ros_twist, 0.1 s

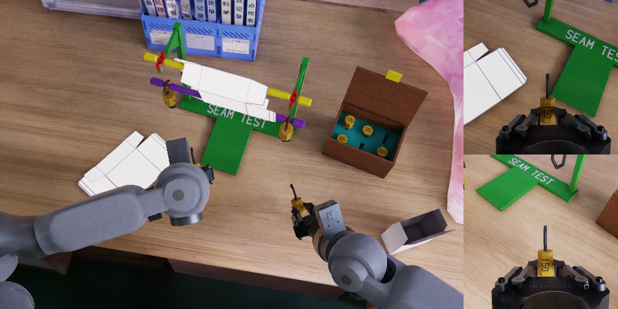R 456 -79 49, 53 32 -79, 57 -82 4, 23. L 487 165 51, 45 9 -89, 37 -93 10, 23. Camera 92 -6 1163, 38 8 -92, 21 -98 0

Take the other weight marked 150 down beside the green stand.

right_twist: {linear: {x: -0.036, y: -0.030, z: -0.019}, angular: {x: -0.32, y: 0.41, z: 0.43}}
right_gripper: {position: 0.013}
left_twist: {linear: {x: -0.010, y: -0.013, z: -0.008}, angular: {x: -0.27, y: 0.28, z: 0.58}}
left_gripper: {position: 0.012}
